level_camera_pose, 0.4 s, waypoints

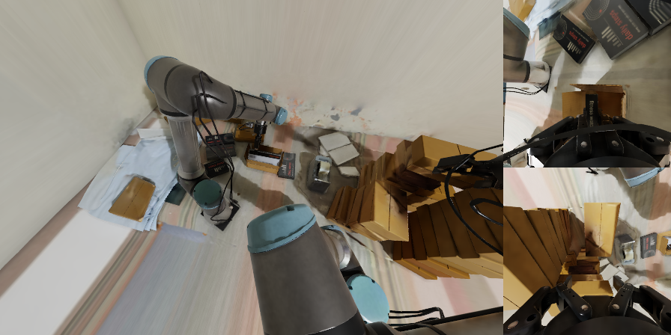R 584 346 220, 25 88 40, -85 0 53, 87. L 27 656 618, -16 86 -48, 18 50 85, 23. Camera 760, 0 80 60, 100 0 0
R646586305525588540415500553087 L507664404484586452518550585023

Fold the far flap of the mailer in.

L507664406484587453518550585000
